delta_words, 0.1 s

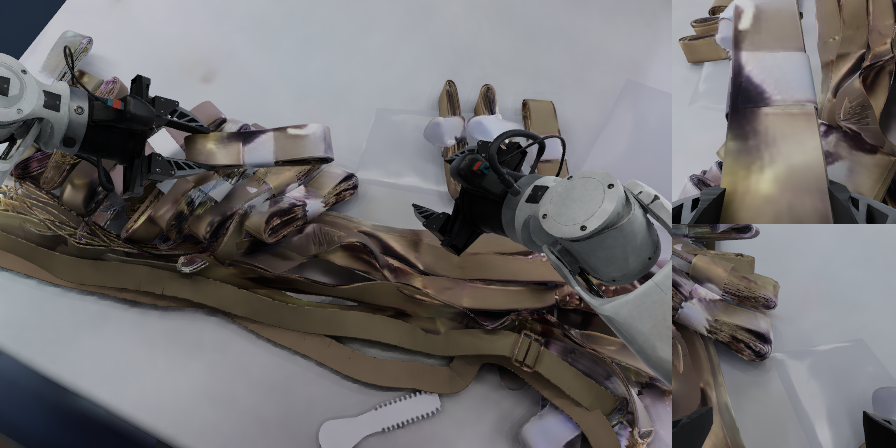R 132 740 324, -49 72 49, 56 -18 81, 69. L -173 738 377, 79 61 7, -1 13 -99, 40. Camera 924, 0 94 35, 100 0 0

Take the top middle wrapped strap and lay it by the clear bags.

R left 7 up 17 near 8 tipaway 2 ccw 9 tipright 2 open 6 L right 26 down 1 away 1 tipaway 4 cw 9 tipleft 1 close 40
